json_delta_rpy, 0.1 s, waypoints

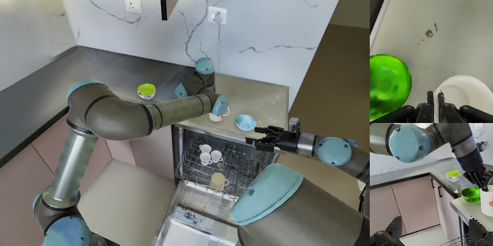R 544 -135 -408, 19 94 -29, 95 -25 -18, 88. L 801 96 -518, 39 -4 -92, 19 -97 13, 7. Camera -83 -106 199, 68 26 -69, 36 -93 0

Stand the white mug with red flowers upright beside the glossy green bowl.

{"right": {"position": {"x": -0.3, "y": 0.2, "z": 0.3}, "rotation": {"roll": -0.1, "pitch": 0.0, "yaw": -0.3}}, "left": {"position": {"x": 9.7, "y": 12.9, "z": 0.9}, "rotation": {"roll": 5.0, "pitch": -0.2, "yaw": -1.8}, "grip": 0.00}}
